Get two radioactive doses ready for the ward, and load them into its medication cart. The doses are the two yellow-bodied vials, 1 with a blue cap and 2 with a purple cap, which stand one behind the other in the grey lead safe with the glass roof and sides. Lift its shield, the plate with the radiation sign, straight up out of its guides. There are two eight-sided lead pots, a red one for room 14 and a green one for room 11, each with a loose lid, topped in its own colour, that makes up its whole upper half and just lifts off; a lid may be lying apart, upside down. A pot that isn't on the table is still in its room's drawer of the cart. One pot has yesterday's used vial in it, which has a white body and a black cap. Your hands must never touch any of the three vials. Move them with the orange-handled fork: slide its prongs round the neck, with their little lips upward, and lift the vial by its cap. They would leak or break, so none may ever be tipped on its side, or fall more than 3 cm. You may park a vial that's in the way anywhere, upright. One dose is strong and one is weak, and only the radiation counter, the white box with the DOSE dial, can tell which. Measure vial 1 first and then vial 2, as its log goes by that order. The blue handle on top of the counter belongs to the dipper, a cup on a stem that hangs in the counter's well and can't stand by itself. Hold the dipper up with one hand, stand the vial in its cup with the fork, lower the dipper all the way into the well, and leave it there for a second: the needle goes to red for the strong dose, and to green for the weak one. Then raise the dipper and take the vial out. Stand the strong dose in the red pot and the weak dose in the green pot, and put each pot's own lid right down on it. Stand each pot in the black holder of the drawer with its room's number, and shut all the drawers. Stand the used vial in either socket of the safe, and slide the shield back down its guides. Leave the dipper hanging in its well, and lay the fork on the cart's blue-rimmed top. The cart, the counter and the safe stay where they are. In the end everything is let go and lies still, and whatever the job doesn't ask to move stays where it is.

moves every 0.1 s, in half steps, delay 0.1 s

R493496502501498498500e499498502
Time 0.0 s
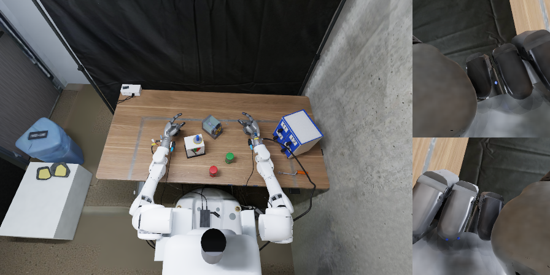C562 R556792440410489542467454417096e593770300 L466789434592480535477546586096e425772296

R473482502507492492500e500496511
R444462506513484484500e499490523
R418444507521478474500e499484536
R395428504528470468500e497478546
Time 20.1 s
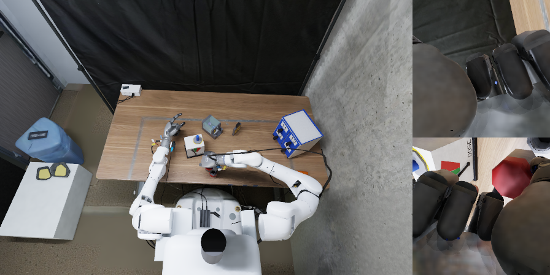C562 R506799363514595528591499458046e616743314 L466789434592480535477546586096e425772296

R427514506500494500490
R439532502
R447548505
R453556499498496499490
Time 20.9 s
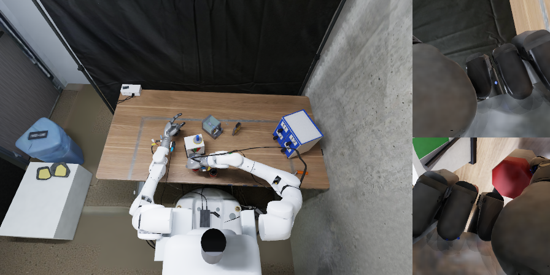C562 R486813365514595529593498462046e599753321 L466789434592480535477546586096e425772296

R484528498498498499490
R489516496
R494512498
R496512499
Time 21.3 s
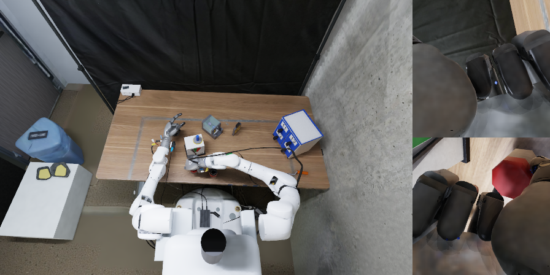C562 R484817365514595529593497463046e596754321 L466789434592480535477546586096e425772296

R499518497
R497518497
R497518497
R497516497
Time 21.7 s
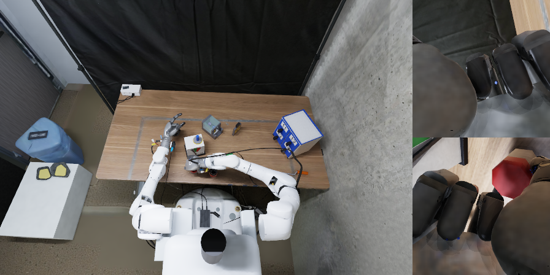C562 R484820365514595529593497463046e595755321 L466789434592480535477546586096e425772296

R498512495
R497506497
R497502497
hold
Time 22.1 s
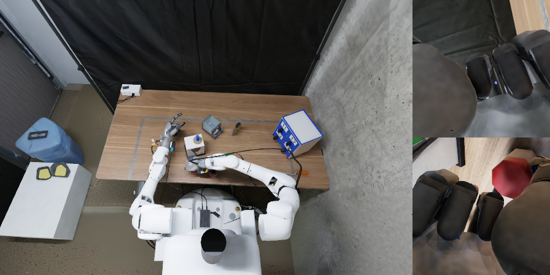C562 R484822365514595529593497463046e595755321 L466789434592480535477546586096e425772296

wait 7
R500500500500500500521
R500500500500500500521
R500500500500500500519
R500500500500500500505
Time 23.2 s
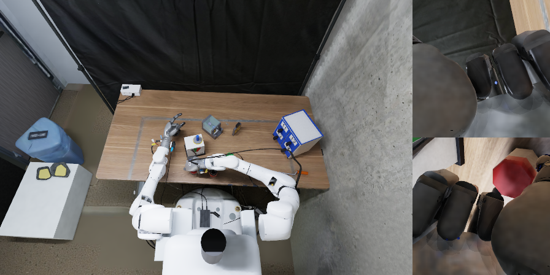C562 R484822365514595529593497463058e595756321 L466789434592480535477546586096e425772296

hold
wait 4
R502470501
R502440501
R520416510502510501500
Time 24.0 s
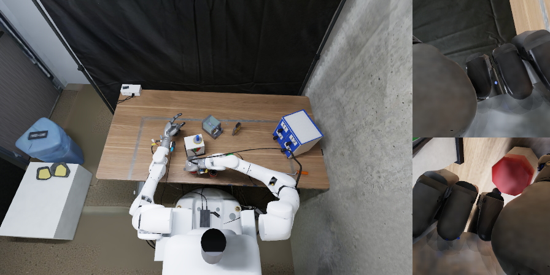C562 R484821364514595528593497463062e595755321 L466789434592480535477546586096e425772296

R538412517504520501500
R558438521504522501500
R569466516502520501500
R571484515500520500500
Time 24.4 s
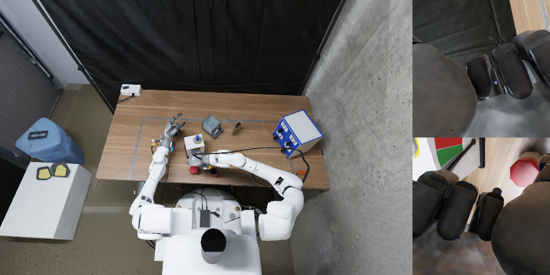C562 R489805366516595528589499454062e601752320 L466789434592480535477546586096e425772296

R571492515500520500500
R575498516500520500500
R574500514500518500500
R574500514500518500500
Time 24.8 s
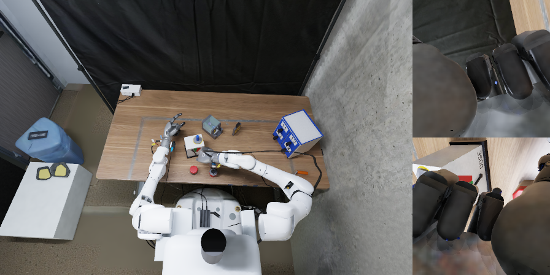C562 R505803370520595525581499441062e612749313 L466789434592480535477546586096e425772296

R576500515498520499500
R573502516498518499500
R573502516500518500500
R573502516500520500500
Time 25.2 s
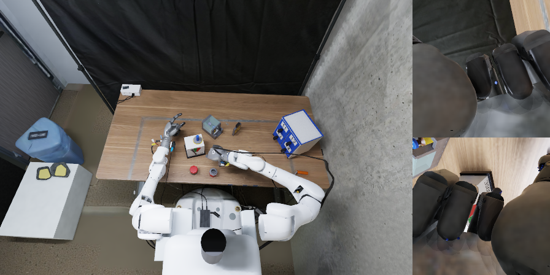C562 R519803374522595522573499432062e620744307 L466789434592480535477546586096e425772296

R568502512500518500500
R545502507500512500500
R536502506500510500500
R535500505500510500500
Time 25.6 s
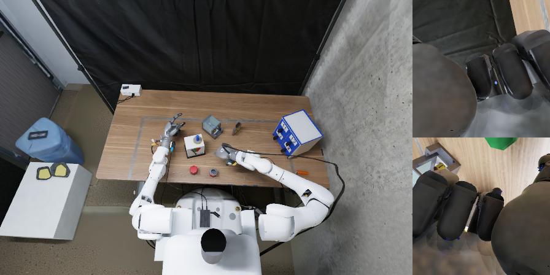C562 R529803376524595520565500424062e626740301 L466789434592480535477546586096e425772296

R536500506500510500500
R528500505500508500500
R524500505498508499500
R518500503498506499500
